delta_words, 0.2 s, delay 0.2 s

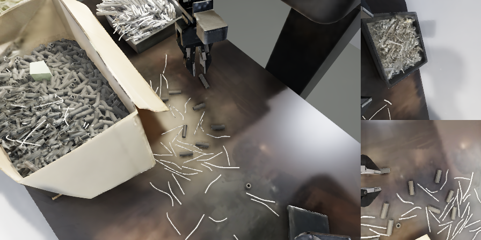R 45 554 434, 9 94 -32, -96 -1 -29, 22. L 177 478 -50, -73 58 -36, -43 2 90, 107. Camera 620, 0 89 46, 100 0 0

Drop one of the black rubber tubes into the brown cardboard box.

R right 24 down 22 near 6 tipaway 4 ccw 7 tipleft 1 close 1
